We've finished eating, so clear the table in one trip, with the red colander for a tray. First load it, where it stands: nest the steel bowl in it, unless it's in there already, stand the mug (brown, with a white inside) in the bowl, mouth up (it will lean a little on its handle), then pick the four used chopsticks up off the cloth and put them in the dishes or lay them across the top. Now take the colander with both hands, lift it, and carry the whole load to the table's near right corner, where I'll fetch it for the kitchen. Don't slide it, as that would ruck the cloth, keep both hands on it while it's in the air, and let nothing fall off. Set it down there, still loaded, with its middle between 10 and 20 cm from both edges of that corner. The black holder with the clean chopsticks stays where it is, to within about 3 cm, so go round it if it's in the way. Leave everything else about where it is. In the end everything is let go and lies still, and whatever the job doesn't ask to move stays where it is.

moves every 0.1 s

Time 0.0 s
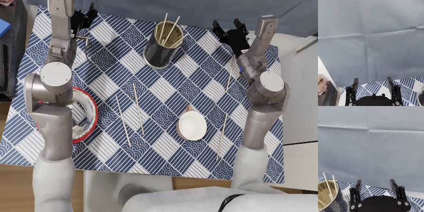C570 R595649362478529593597499524070e618672232 L483644356510525596599500490070e476673224

R492501491499495497460 L497505486497502496472
R484502482498489495460 L495510472494504493472
R483502479498488494470 L490511469493503493482
R484503479499488494490 L490511468493503493500
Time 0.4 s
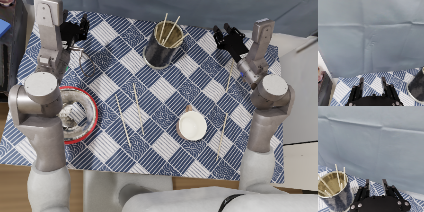C570 R589649356467532589593494537030e624671231 L482648346518531593598489485043e475674219

R481503478499487493500 L490511467493503493500
R483503480498489493500 L489511469493502494500
R483502479498489494500 L490511469493503493500
R481502478498487494500 L490511466493504492500e485497475
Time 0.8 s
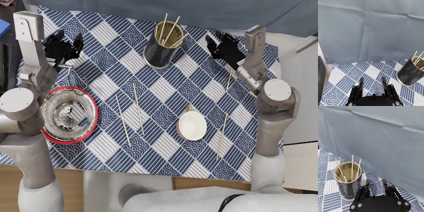C570 R581650347455538581584487552030e633669230 L480652333528538588595475480043e473673211

R483503479498488494500 L489511468493503494500e479494473
R484503480499488494500 L487513469493502495500
R483502478499487493500 L489513467492503494500
R485502480499488493500 L488513468492502494500e470483465
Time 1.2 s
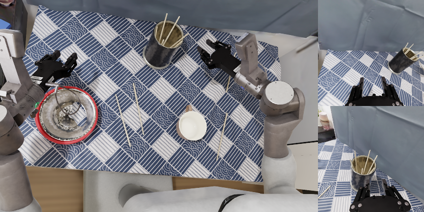C570 R574651339445544571572482567030e641664230 L477657321537542583590463478043e464670199

R487502480498488494500 L487514468492503495500
R488503478498488494500 L488515467492504494500
R490502480499489494500 L488514469492503494500
R491503480499488494500 L485516470492503494500
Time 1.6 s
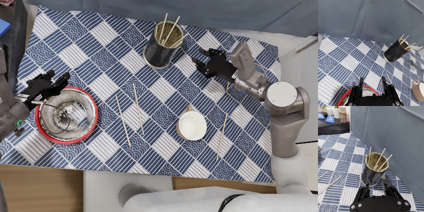C570 R569653330438550560558478578030e648659232 L474661308547546575585452478043e456663186

R492504479499487493500 L484517469491503493500e477471468
R494504481499488494500 L483516472491502493500e476468470
R496505480499488494500 L480519473490501494500
R497507479498487493500e520479505 L478519473489500492500
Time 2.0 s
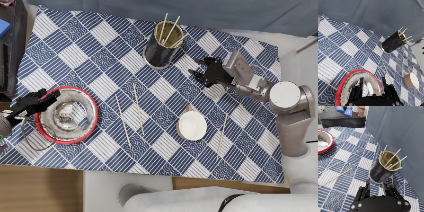C570 R567655322433557547541476588030e655653233 L468667297555549568577439482043e449652176

R498506481498489494500e518480505 L480516476490499493500
R502506481499489494500 L478516479491498493500e484472484
R503508478499488493500 L476517478490499492500e479465485
R504508480499489493500 L475520478489499494500
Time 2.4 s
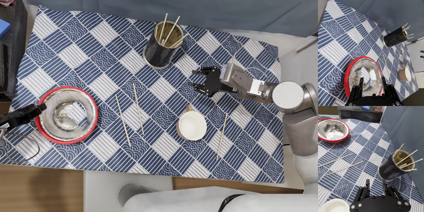C570 R567658313431564534524475594030e662646234 L459673288560551562570429491043e444643171

R505508479499488494500 L476518480490499493500
R508509478498487494500 L475518479490499492500e480468497
R509510480498489494500 L474518480490499493500e478464499
R513512478498488493500 L483523486490499494500
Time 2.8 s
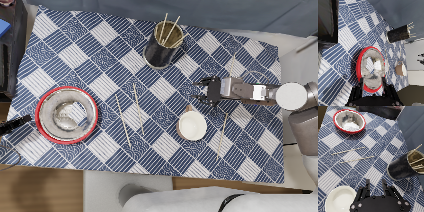C570 R569661304432570520504476597030e666639233 L451680281565552556561421502043e437632170

R517514473498485492500 L490526492490499494500
R514511481498490494500e515472498 L496519496493500496500e484481510
R515512482498490494500e515469498 L498507499e486478506
R521514478498487492500 L499504497
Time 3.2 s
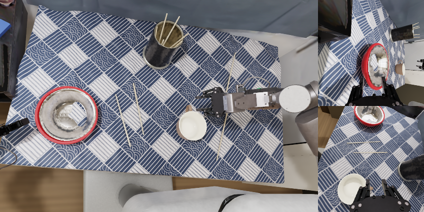C570 R575666295436577506485479597030e672630232 L449685279567552553557418508043e432626173

R517511482498490494500 L499502499
R517511481498490494500 Le492483503
R520515475498486493500e509475497 Le491479504
R517513481498489494500e508475498 L499503497
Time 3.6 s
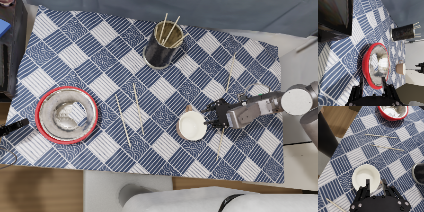C570 R582671286443582494466484593030e674622230 L449686279567553552558419508043e430622173

R518511483498490494500
R517510481499489494500
R516510482499490494500 Le493482504
R510507488498494497500 Le492481505
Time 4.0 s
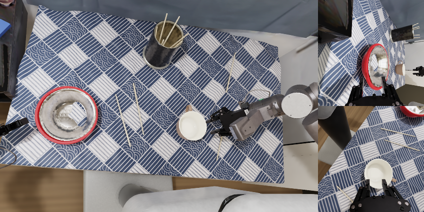C570 R588674279451586485453488587030e676617230 L449685279567553553558419508043e429619174

R505508491499496498500 L501503498
R503511491499497498500e501494501
R501511490499497498500e501494502
R502507494500497498500 L500499502
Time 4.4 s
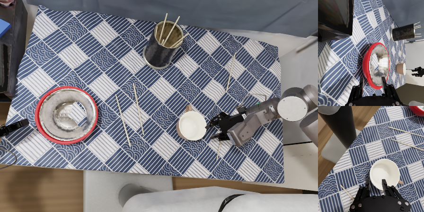C570 R589678276454587482449490585030e676616230 L449686279567553552558419508043e429618174

R501506495500497499500
R501506495
R500506495499498499500
R501507494499497498500
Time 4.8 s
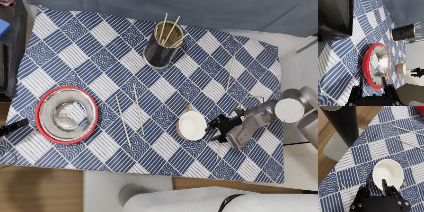C570 R590681274456587480446492584030e676616230 L449686279567553552558419508043e428617175

R500505495e500496503
R500502498e501493501
hold
hold
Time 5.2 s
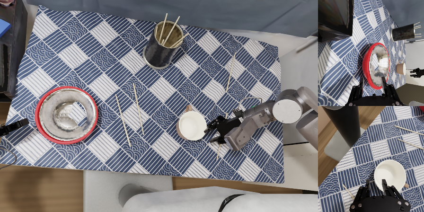C570 R590681273456588479445492583030e676616231 L449686279567553552558419508043e428617175

hold
hold
R496513499
R492526498
R491530494
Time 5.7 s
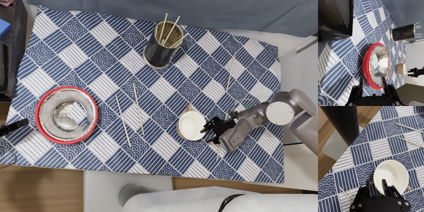C570 R588686274457588480445491583030e675618231 L449686279567553552558419508043e428617175

R492528494
R495521496
R496517497
R498509498500500501471e500499502
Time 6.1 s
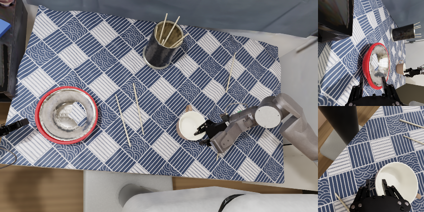C570 R586695273456588480445492583030e674622232 L449686279567553552558419508043e428617175

R499503498500500501471e501496502
R501500500500500500483
R500500500500500500495
R500500500500500500495
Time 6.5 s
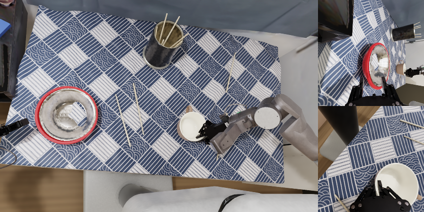C570 R586696272456587480445491583007e674621233 L449686279567553552558419508043e428617175

R500500500500500500495
R500493500
R500486500
R499474501
R500467502
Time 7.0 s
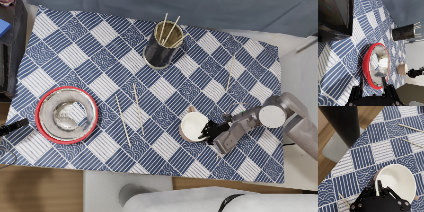C570 R586691271456587478445493583006e675619232 L449686279567553552558419508043e428617175

R500464503
R500464504
R500478503
R500492503
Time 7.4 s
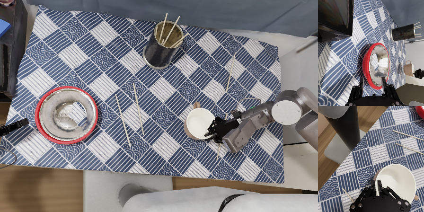C570 R586679272456587479445492583006e676616232 L449686279567553552558419508043e428617175

hold
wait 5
R489497501
R479494501
R468491500
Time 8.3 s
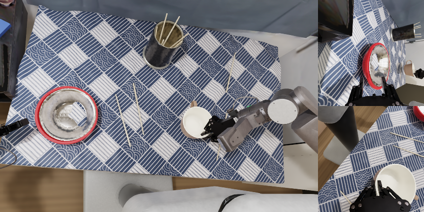C570 R581677273456588480446492584006e674620236 L449686279567553552558419508043e428617175

R464490501
R463489500501498501495e484514531
R463489500e483506533
R464488501
